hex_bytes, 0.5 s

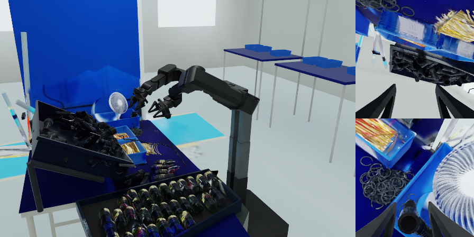R -289 638 1948, -54 68 -50, -81 -26 52, 46. L -150 615 1768, -80 41 -43, 55 25 -79, 57. Base. Camera 777, 0 34 94, 100 0 0

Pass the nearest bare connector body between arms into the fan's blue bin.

88580F7748008008008A78008008008008008006B1800800800
